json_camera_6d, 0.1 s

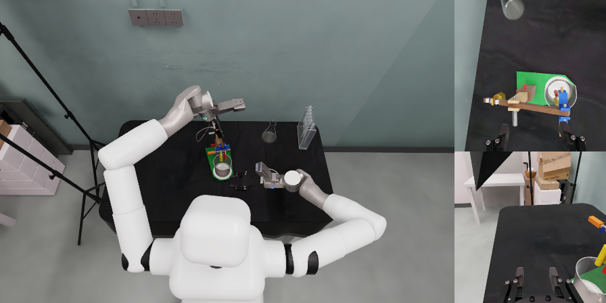R 27 135 1147, -96 5 26, 10 -85 52, 37. L -34 -102 1129, 26 29 92, 22 91 -35, 69. Camera 1243, 2 -52 -85
{"right": {"position": [0.027, 0.135, 1.147], "rotation": [-0.245, -0.528, -0.813, 0.098, -0.848, 0.521], "gripper": 0.037}, "left": {"position": [-0.034, -0.102, 1.129], "rotation": [0.940, -0.295, -0.169, 0.223, 0.910, -0.349], "gripper": 0.069}}

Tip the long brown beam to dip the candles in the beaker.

{"done": true}
